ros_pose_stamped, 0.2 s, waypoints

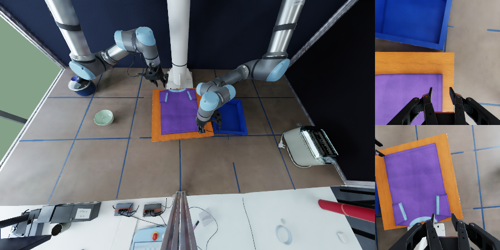R 284 -135 238, 0 5 -100, -12 -99 -5, 50. L 582 128 145, 0 1 -100, 100 7 0, 50. Camera 861 -1 815, -41 7 -91, 5 100 5
right_pose: {position: {x: 0.2839, y: -0.1347, z: 0.2377}, orientation: {x: -0.998, y: 0.060, z: 0.002, w: 0.024}}
right_gripper: {position: 0.0496}
left_pose: {position: {x: 0.5820, y: 0.1281, z: 0.1455}, orientation: {x: -0.683, y: -0.731, z: -0.001, w: 0.003}}
left_gripper: {position: 0.0501}

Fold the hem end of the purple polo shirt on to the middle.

right_gripper: {position: 0.0500}
left_pose: {position: {x: 0.5849, y: 0.1280, z: 0.1463}, orientation: {x: -0.677, y: -0.736, z: -0.001, w: 0.002}}
left_gripper: {position: 0.0499}
